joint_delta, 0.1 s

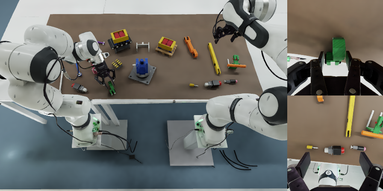R joints 6 -36 -7 -137 -4 102 -5, 369 -422 271, 0 1 -100, 12 -99 -1, 88. L joints -7 -12 -13 -155 -31 111 -23, 222 250 31, -55 -32 -77, 48 -87 2, 45. Camera -294 6 982, 42 2 -91, 1 -100 -2

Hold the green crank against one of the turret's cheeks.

R500500500500500500500501 L493520492501493514501500
